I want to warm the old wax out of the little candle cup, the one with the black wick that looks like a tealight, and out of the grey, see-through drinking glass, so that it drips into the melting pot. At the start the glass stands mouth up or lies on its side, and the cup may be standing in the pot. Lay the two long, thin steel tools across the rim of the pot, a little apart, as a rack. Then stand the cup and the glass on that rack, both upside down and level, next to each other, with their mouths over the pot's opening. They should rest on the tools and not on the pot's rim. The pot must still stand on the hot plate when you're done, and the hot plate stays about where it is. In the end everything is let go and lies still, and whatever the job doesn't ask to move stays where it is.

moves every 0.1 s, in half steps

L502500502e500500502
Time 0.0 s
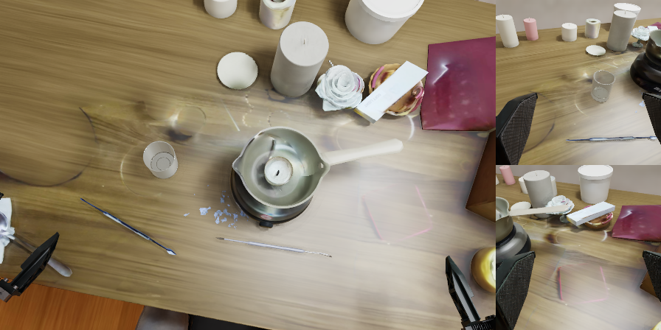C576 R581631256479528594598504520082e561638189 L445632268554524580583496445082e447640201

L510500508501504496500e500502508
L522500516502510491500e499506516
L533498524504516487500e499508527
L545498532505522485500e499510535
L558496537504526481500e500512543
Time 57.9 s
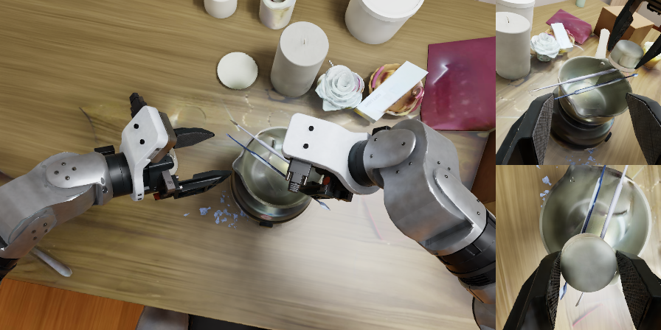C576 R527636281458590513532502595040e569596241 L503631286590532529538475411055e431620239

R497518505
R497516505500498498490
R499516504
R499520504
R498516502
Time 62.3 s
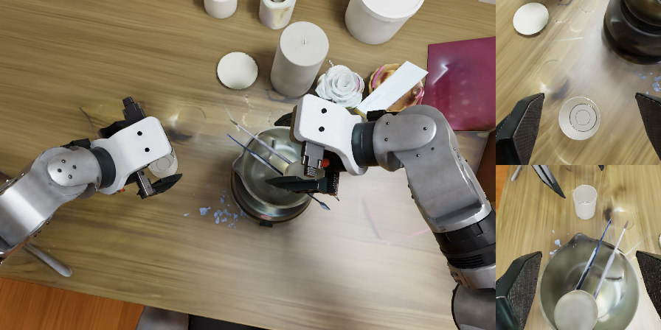C576 R517630286423564510517506598072e569605240 L485648292557573538543513410071e429610241

R475478497498494529500 L474518503494496513500
R476478494498496529500 L474516503494494513500
R479476496496496529500 L474516501494494513500
R479476496496496529500 L476514503494494511500
R479476496497496527500 L476512503494496511500
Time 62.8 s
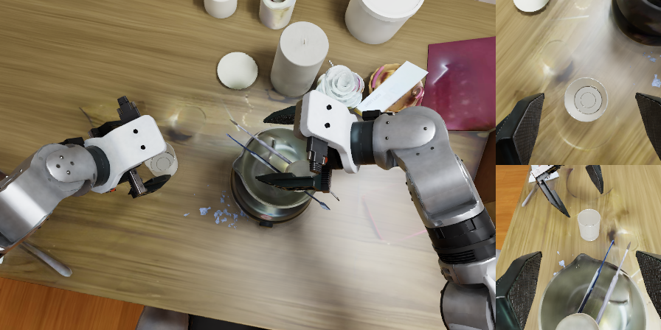C576 R513629286413549508515510598072e568609240 L480651292549579536544513411071e429609242

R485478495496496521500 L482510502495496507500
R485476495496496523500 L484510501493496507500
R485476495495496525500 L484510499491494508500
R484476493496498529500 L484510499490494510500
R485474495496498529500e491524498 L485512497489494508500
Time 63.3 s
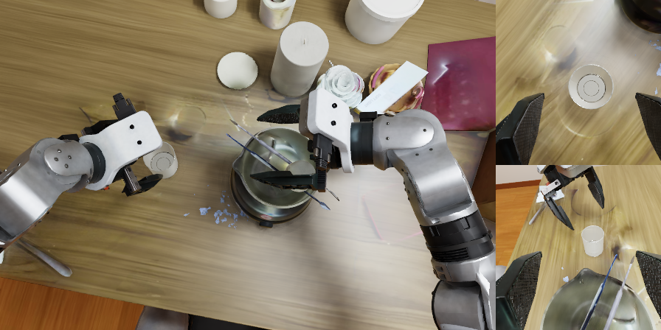C576 R511627286407537507513514598072e567612240 L477652292544583533546511412071e430608243

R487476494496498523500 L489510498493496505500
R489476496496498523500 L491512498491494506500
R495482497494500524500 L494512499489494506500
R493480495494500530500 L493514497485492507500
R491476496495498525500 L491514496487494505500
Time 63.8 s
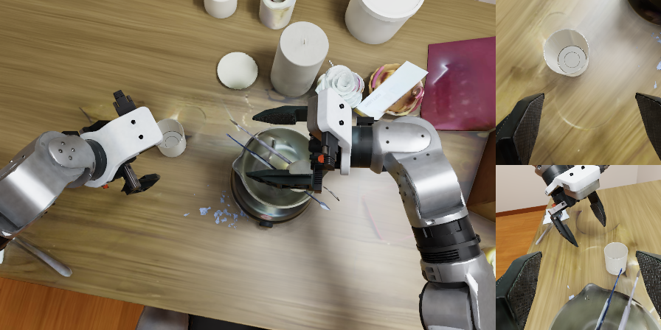C576 R510625287403523508512520597072e565617239 L476654292540587529548507413071e431608246

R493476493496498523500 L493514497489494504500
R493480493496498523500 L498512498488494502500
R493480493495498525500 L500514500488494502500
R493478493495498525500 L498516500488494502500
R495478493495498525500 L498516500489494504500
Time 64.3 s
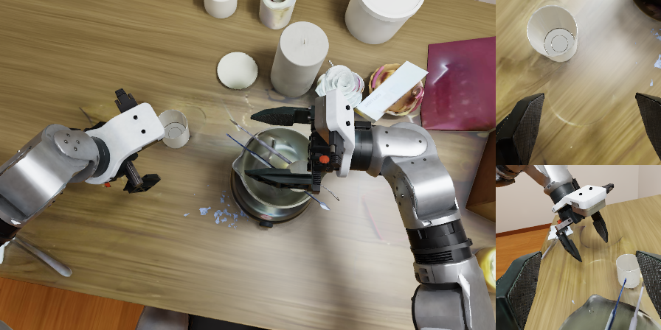C576 R510624287401512509511524596072e565619238 L475656291538589524551501414071e433609248

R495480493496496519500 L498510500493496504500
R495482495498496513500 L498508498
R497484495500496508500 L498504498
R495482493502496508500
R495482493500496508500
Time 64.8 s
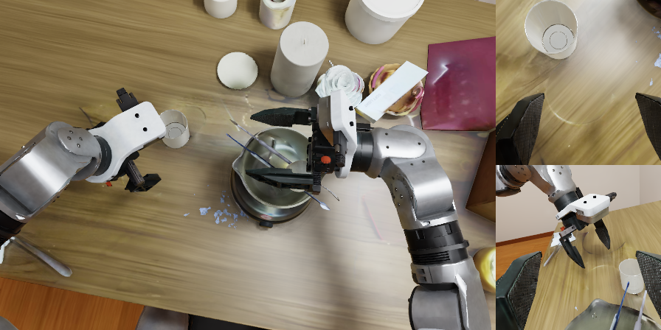C576 R509624287401506509510526596072e564620238 L475657291537591521552499415071e434609249

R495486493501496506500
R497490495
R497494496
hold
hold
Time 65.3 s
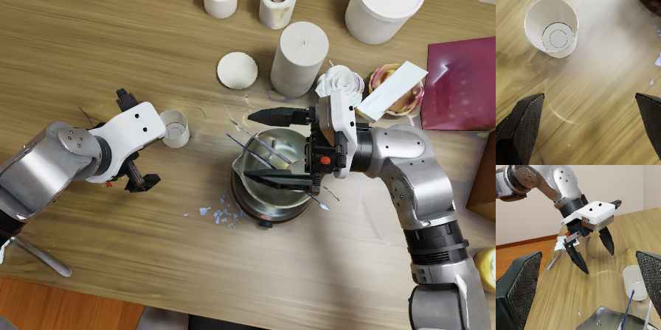C576 R509622286400504507508526596072e564620238 L475657291536591521553499415071e434610249

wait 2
L502500510502496500500e505504505
L509500533502488498500e518508519
L515500556502480498500e535512534
L515502566500474500500e547512542
L511508557497476505500e549508539
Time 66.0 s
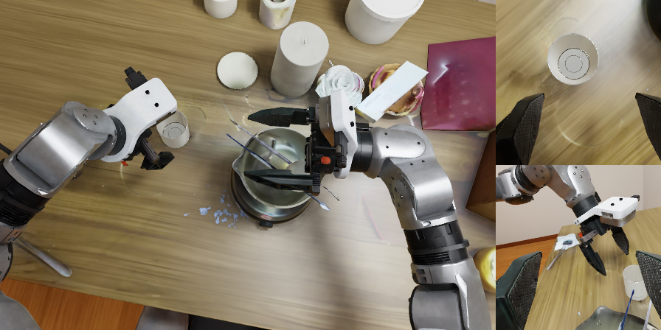C576 R509622286400504507508526596072e564620238 L480657300536590526561498421071e440611254

L506506540497482505500e536504528
L498506519499490504500e519500513
L493504505499494504500
hold
hold
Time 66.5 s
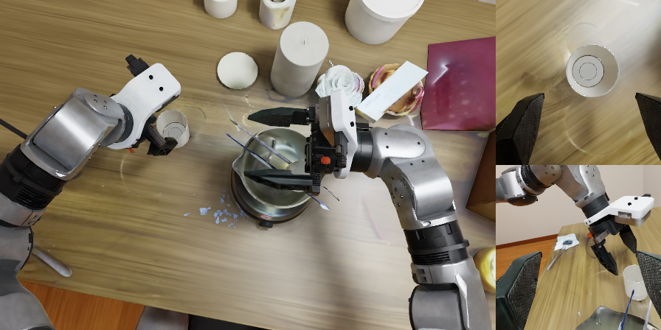C576 R509622286400504507508526596072e564620238 L479658304531591527566500425071e444612257

L504498499
L504498499
hold
hold
hold
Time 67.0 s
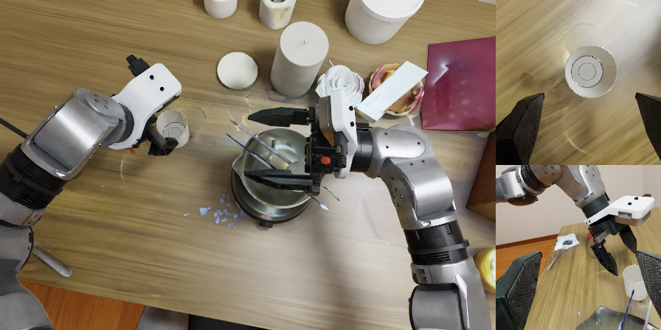C576 R509622286400504507508526596072e564620238 L479658304531591527566499425071e444612257

L507508505
L514518509
L513520512
L507522515
L507522515
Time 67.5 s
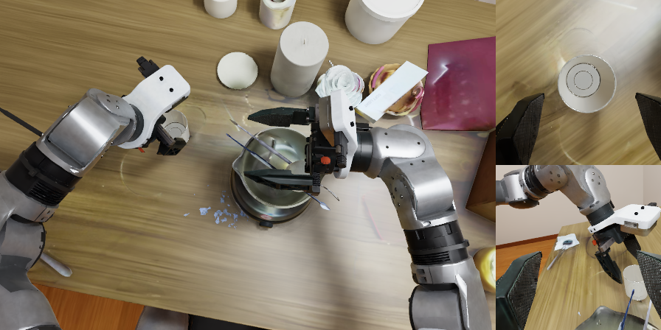C576 R509622286400504507508526596072e564620238 L482661305532591526566498425071e446614258

L509520513
L504522511
L505526513
L504524511
L502524508
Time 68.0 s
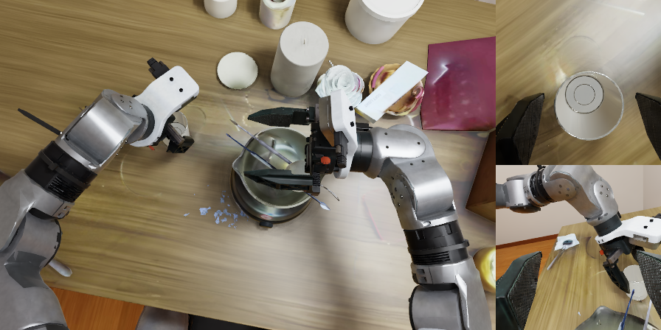C576 R509622286400504507508526596072e564620238 L485666307532591527566499425071e449616259

L499520504
L498518502
L498514502
L498508502500502500460
L498506500500502500460
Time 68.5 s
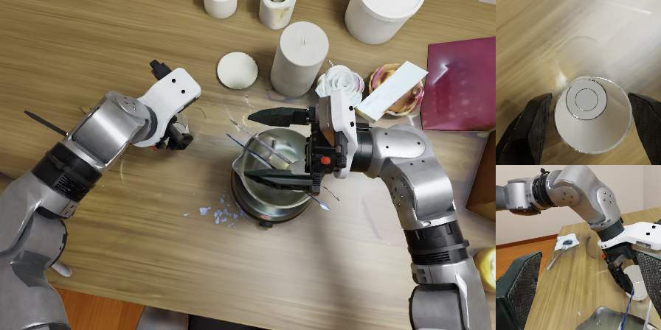C576 R509622286400504507508526596072e564620238 L485668307532591527566499425054e450617259

L496504499500500500460
L496502499500500502460
L496502499500500502460
L496502499500500502460
L496490499
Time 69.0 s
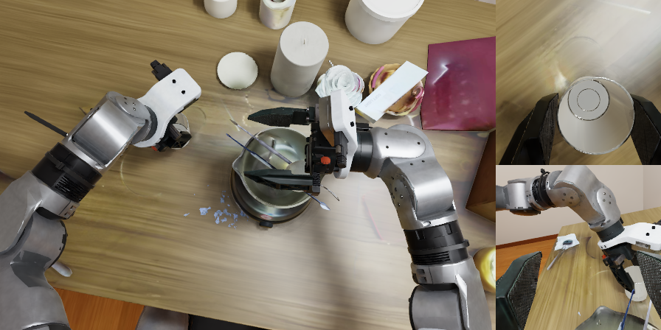C576 R509622286400504507508526596072e564620238 L485668307532591527565499424049e450617259

L497478496
L499468496
L506460499501500496490
L507462496500498480490
L507466495497496464490
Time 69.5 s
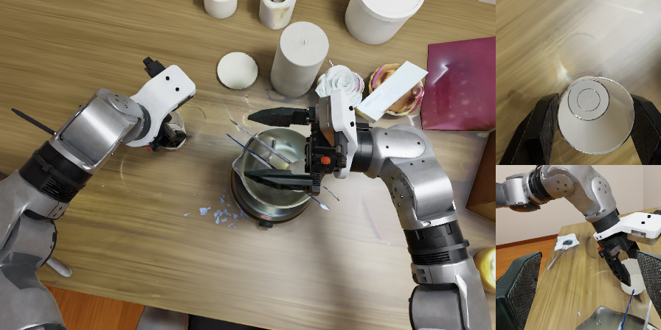C576 R509622286400504507508526596072e564620238 L483664306535590526567496426049e448615258

L511464496497494452490
L516462497498494447490
L518458496499494445490
L516458497499494445490
L516454497499494445490
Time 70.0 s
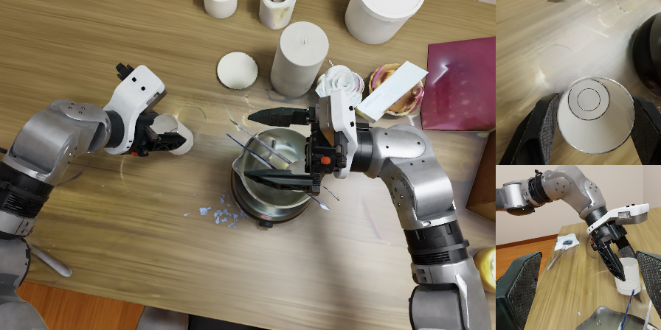C576 R509622286400504507508526596072e564620238 L485660303562574525565469430049e441618252

L513454495500494447490
L511452494500494447490
L511452494500494447490
L511450494500492447490
L509452492500492447490
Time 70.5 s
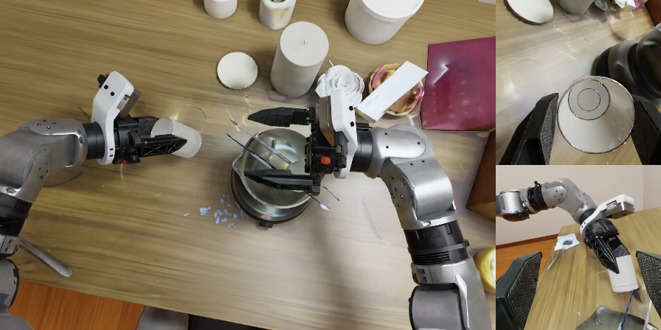C576 R509622286400504507508526596072e564620238 L486654300582550527554446436049e437622246

L512450489499494445490
L514450489501494443490
L512448487499494445490
L509450486499492445490
L507458493501496463490
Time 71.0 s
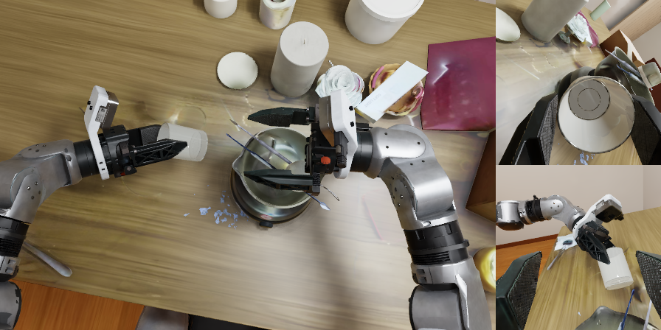C576 R509622286400504507508526596072e564620238 L488648297593519531535428440049e436627240

L509458492503496463490
L508458488502496459490
L508464488501496463490
L508460488501498463490
L509458486500496461490
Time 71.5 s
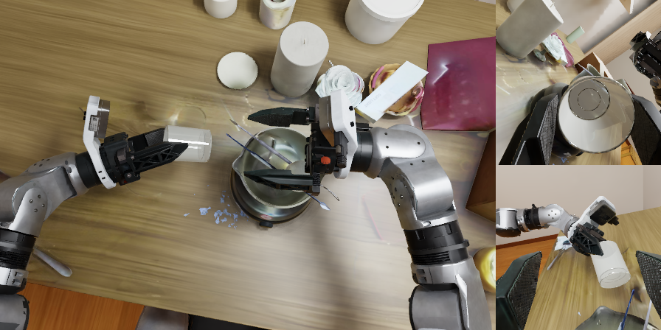C576 R509622286400504507508526596072e564620238 L490642295594498534519421442049e437631236

L507464486501498463490
L507460486501496463490
L507460486501496463490
L507464484501496463490
L507462486501496465490
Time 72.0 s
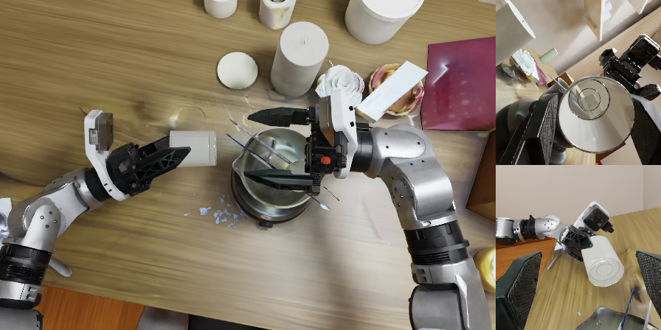C576 R509622286400504507508526596072e564620238 L492637292589476538502418443049e440636232

L509460486502498461490
L509460484501498463490
L509462484501498463490
L509460484503498463490
L511462486503498463490
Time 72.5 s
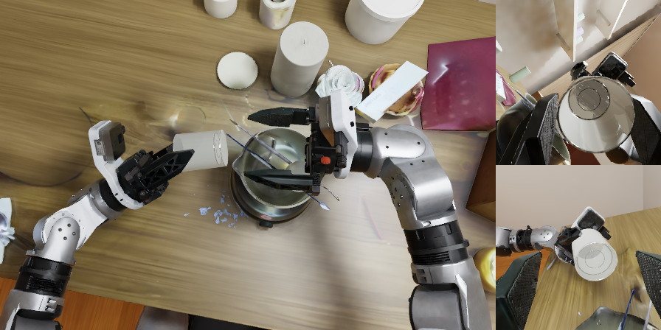C576 R509622286400504507508526596072e564620238 L495630289580455540484420443049e445640229

L511462484504498460490
L513464483506498456490
L509472486506498466490
L506484491504500481490
L501492494502502491490
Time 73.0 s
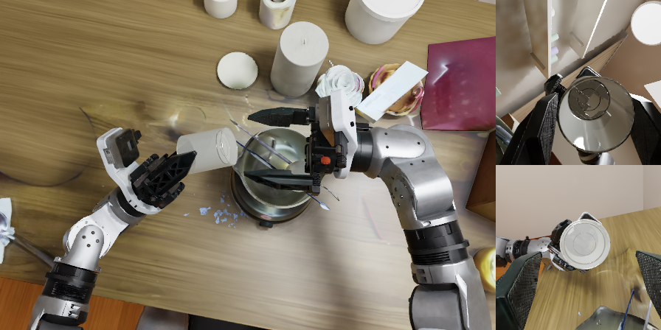C576 R509622286400504507508526596072e564620238 L496625288568439540470426439049e450644227

L503494493501502494490
L503494493
L503494495
L503496495
hold
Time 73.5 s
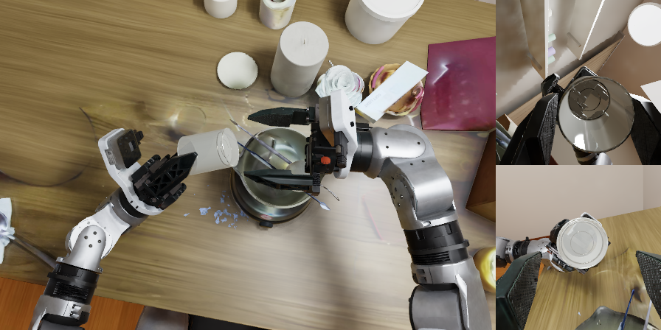C576 R509622286400504507508526596072e564620238 L497625287568438540468427439049e450644227

hold
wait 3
R483504497499500504500
R470506494499500506500
R470506494499500506500
R473504495
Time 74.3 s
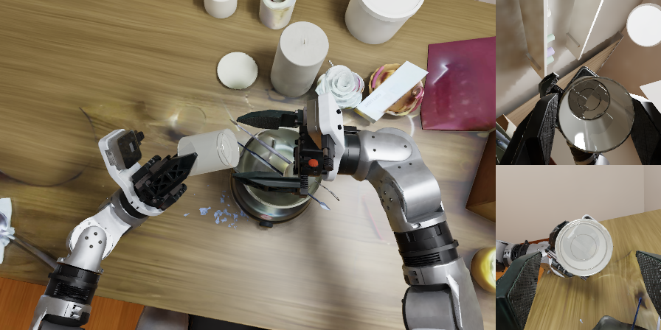C576 R505623285400502507508526596072e563622238 L497625287567437539468427439049e450644227

R473502497
R473504495499498504500
R477504496
R483504497
R485504499
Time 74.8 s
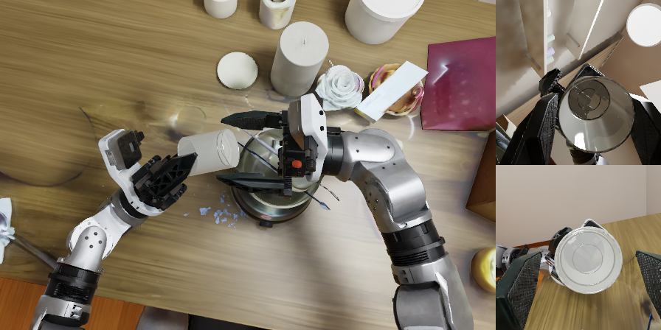C576 R501623285400501507507526596072e561623239 L497625287567437539468427439049e450644227

R484504499
R485504497
R487504496
R489502498
R491502498500500502460
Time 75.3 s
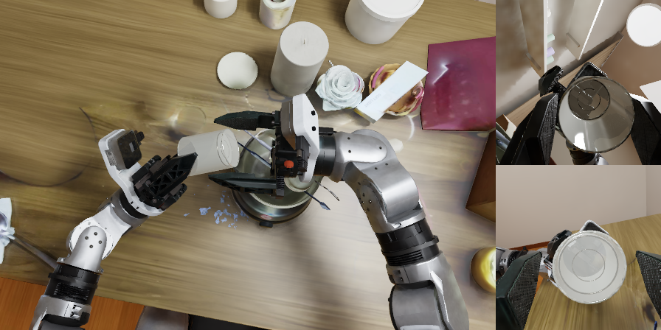C576 R499623285400500507507527596066e560624239 L497625287567437539468427439049e450644227

R494502499500500502460
R496502499500500502460
R498502498500500502460
R498502498500500502460
R498502498500500502460
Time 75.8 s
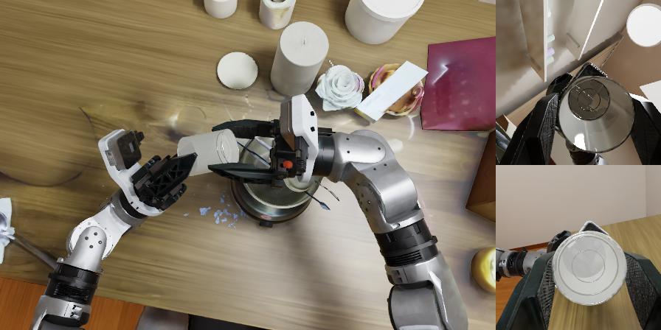C576 R498623285400500507507526596047e560624239 L497625287567437540468427439049e450644227

R498502498
hold
hold
hold
hold
L500498500500500500515
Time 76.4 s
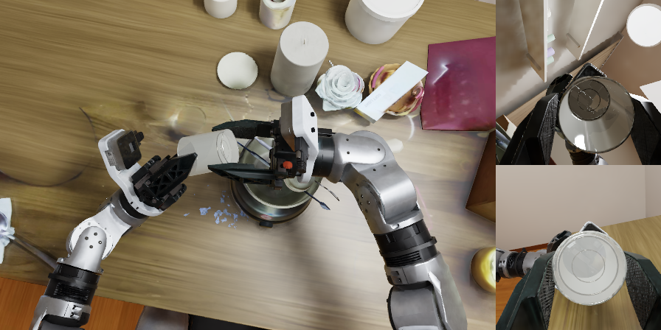C576 R498623285400499508507526596047e560624239 L497625287567437540468427439049e450644227

L500498500500500500515
L500500500500500500513
hold
hold
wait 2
R509492504 L491508498
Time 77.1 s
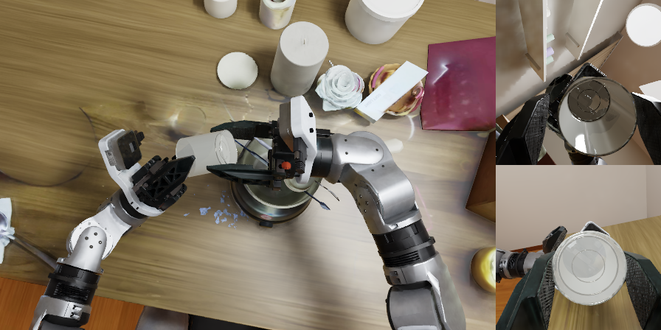C576 R498623285400499507507527596047e560624239 L497625287567437539467428439062e450644227

R518484507 L482514493
R525478511 L475520489
R520482510 L480518492
R516488511498500492490 L483516495502502510500
R514494509497500484490 L481516498505504517500
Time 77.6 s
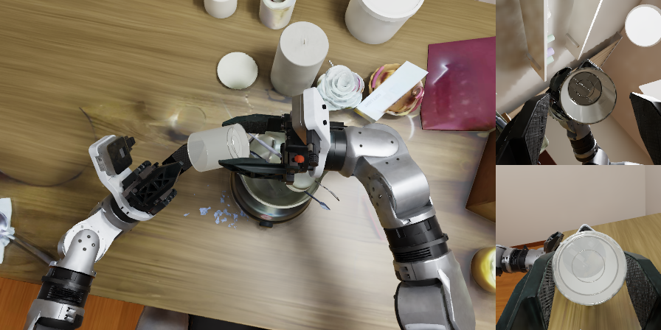C576 R502621286400503507507526596047e561621240 L493627286568438539468427439062e448643226

R519502513498500470490 L484512501510504531500
R518512511497498462490 L489506506514504538500
R521518512497498454490 L492498510515504544500
R521524514497500452490 L494496513515504544500
R525524515497502452490 L495492515517504544500
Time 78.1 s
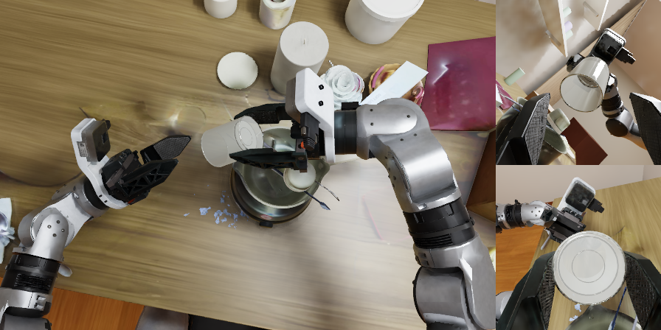C576 R505622288404528504511524596047e562612244 L490628287583454532485427433062e442638230

R525522515499502455490 L493492518516502542500
R523518512500502467490 L494494511512500530500
R520516510500502469490 L492494512512500528500
R521512512500504467490 L492492512514500530500
R521508512502504467490 L489492514514498530500
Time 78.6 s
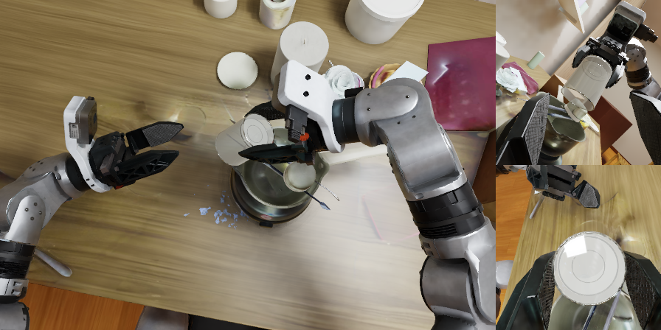C576 R508625290416553503516520597047e561604247 L490627290593474526502433426062e437632234

R523508512502504469490 L488494511512498528500
R522508510502504471490 L488492511514498528500
R520506510503504473490 L488492511514498528500
R518504509502504479490 L490492510510498520500
R516502507504504477490 L487494509511498522500
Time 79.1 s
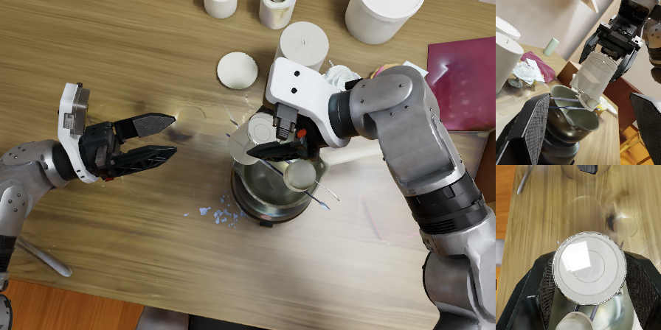C576 R511626290427568504520516597047e560599248 L488626292597489524513440421062e434627236

R516500507503504475490 L485492509513496524500
R518500507505502473490 L485492507516496527500
R516502507504502479490 L487492507514496520500
R513504506506502476490 L487494507515496524500
R511502506507502472490 L485494507518496527500
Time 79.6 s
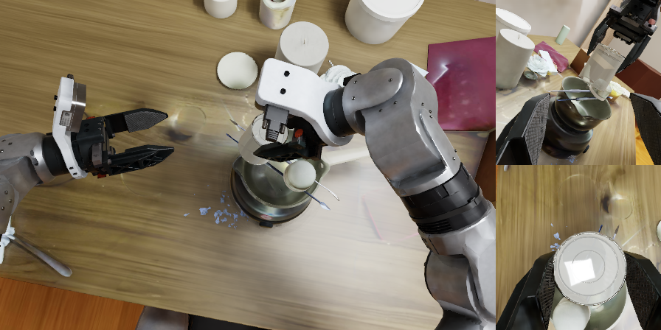C576 R513626290439579505522511597047e558595249 L487626292597503524522449417062e432623237

R511502506507502472490 L483492507520496529500
R511506506507504472490 L485492507520494527500
R511510506507504472490 L487494507520494527500
R510510508509504472490 L487494507520494529500
R508506511506504480490 L489494508514496520500
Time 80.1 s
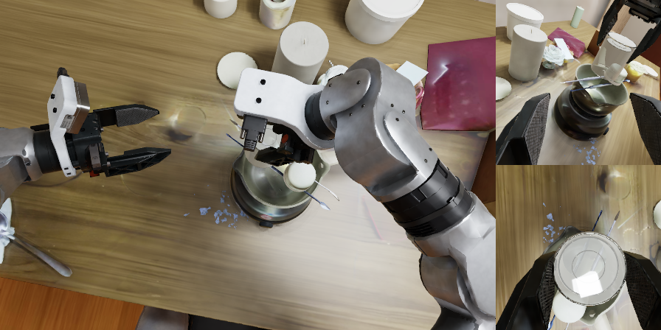C576 R513628289454589506522504597047e555591250 L485626292595519526531464412062e429619236

R508502511506504489490 L489494508508496511500
R508498511505504495490 L491494508505496503500
R508496511505504497490 L491494508505496503500
R509494513504504499490 L491494506505496503500
R509494513504504499490 L491494506505496503500
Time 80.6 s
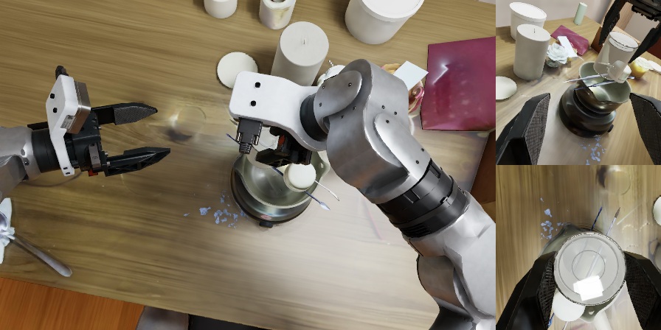C576 R514628289457590507522503597047e555591250 L485626292594521527533467412062e429618236

R506494511 L493494505
R503496505 L495496505
R501498504 L496498503
hold
hold
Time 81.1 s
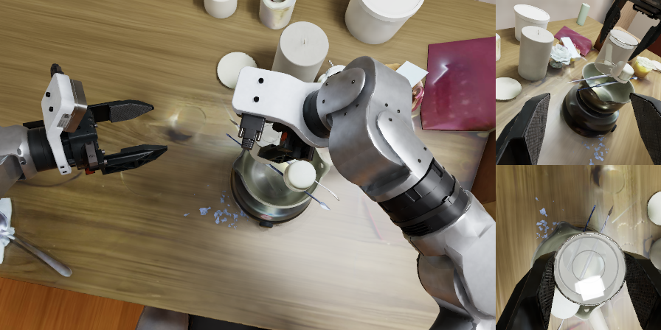C576 R514628290457590509523501597047e554591250 L484625293594521528534468411062e429618236

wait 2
R502508498
R504518497
R505526495
R507528495
R505518495
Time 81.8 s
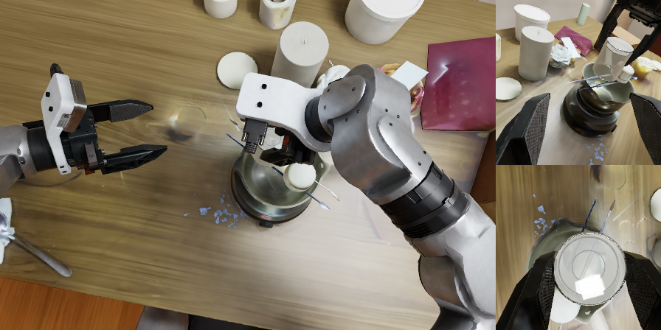C576 R515631290457590509524502597047e556593250 L484625293594521528534468411062e429618236

R503516495
R501516496
R501520496
R502514498
R502512498
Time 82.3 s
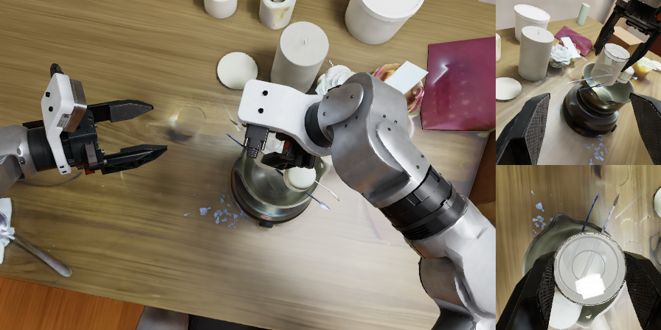C576 R516634290457590509524501597047e557595249 L484625293594521528534468411062e429618236

R502512498
R502512498
R500510498
R500508498500500500514
R501510496
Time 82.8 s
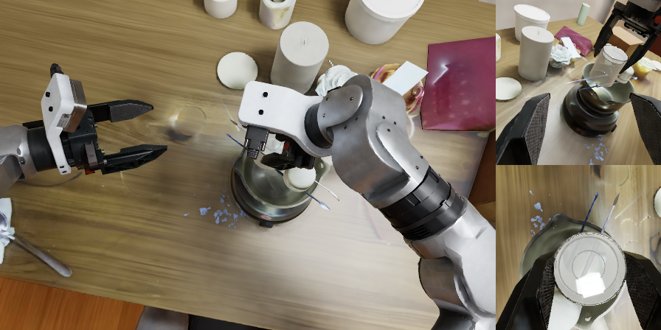C576 R516635290457590510524501597047e557596249 L484625293594521528534468411062e429618236

R501510496498500500511
R501508496
R502506498
R502504498
R499504496
R500504498
R500504498
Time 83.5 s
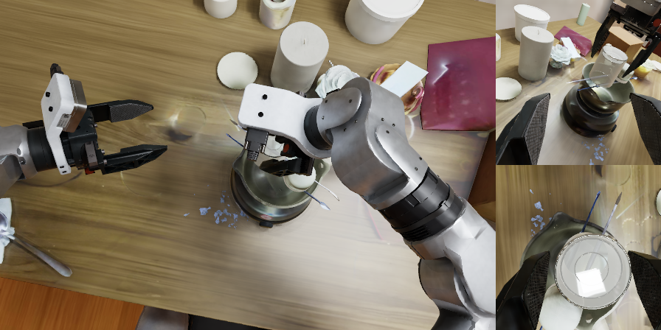C576 R516636290457590509523501597059e557596249 L484625293594521528534468411062e429618236

hold
hold
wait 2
R504484497
R509470496
R523452493
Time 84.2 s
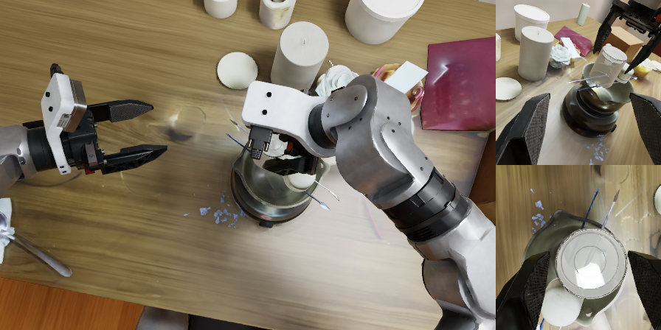C576 R517634290457590510524501597059e558595248 L484625293594521528534468411062e429618236

R531444492
R542448488500498500524
R548458484500498500524
R532476487500498500514
R511488492
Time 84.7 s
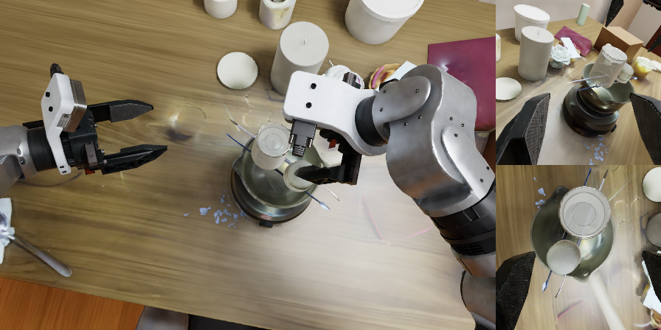C576 R526625288457590510525501597082e563589245 L484625293594521528534468411062e429618236

R497496496
R498496498
hold
hold
hold
hold
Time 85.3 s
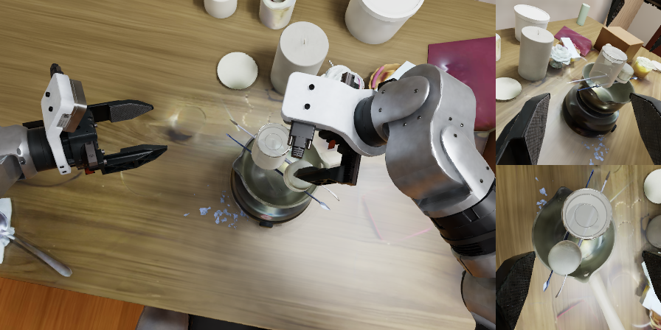C576 R526625288457590510524501597082e563589245 L484625293594521528534468411062e429618236

hold
hold
hold
hold
hold
